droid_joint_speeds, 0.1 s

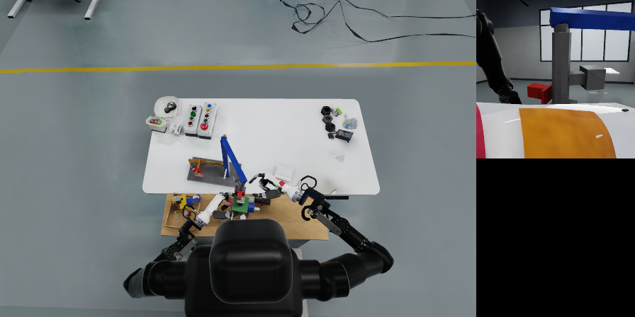R joints 20 -40 54 115 -49 8 -12, 326 -40 276, -22 96 15, 97 22 -1, 43, tips -71 107 181, -80 177 201, -69 120 144, -87 119 134, -108 124 126. L joints 5 21 -47 -96 88 11 -22, 286 21 159, -17 -97 15, 99 -17 3, 63, tips -1 128 174, 1 211 182, 17 144 132, 32 153 122, 53 161 116. Camera -15 8 1237, 44 1 -90, 1 -100 -1

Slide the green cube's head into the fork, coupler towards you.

[0.04, 0.21, -0.09, 0.15, -0.04, -0.21, -0.23, 0.47, 0.000, 0.000, 0.000, 0.000, 0.000, 0.000, 0.000, 0.000, 0.000, 0.000, 0.000, 0.000, 0.000, 0.000, 0.000, 0.00, 0.00, 0.00, 0.00, 0.00, 0.00, 0.00, 0.49, 0.000, 0.000, 0.000, 0.000, 0.000, 0.000, 0.000, 0.000, 0.000, 0.000, 0.000, 0.000, 0.000, 0.000, 0.000]
